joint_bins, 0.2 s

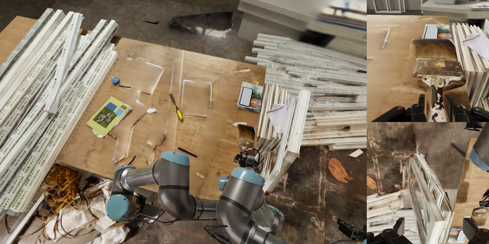R joints -16 -125 103 -59 -63 -108, 197 -595 522, 48 1 -88, -1 100 0, 88. L joints 14 -48 93 -148 -41 107, 489 -247 162, 77 3 -64, 4 -100 -1, 35. Camera 60 33 1358, 41 11 -90, 27 -96 0

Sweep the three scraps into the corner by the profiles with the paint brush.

128 128 128 128 128 128 255 128 128 128 128 128 128 0
